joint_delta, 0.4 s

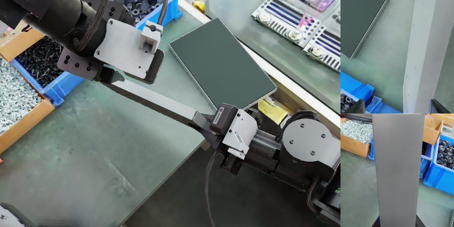R joints 54 64 18 35 -6 -16, 193 -13 178, 49 85 -20, 86 -44 25, 16. L joints -34 93 105 -85 10 77, 257 101 272, 15 -30 -94, -90 35 -26, 48. Camera -4 -1 697, 38 6 -92, 2 -100 -6

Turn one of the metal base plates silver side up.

R551464526390597347484 L532599563540505292487
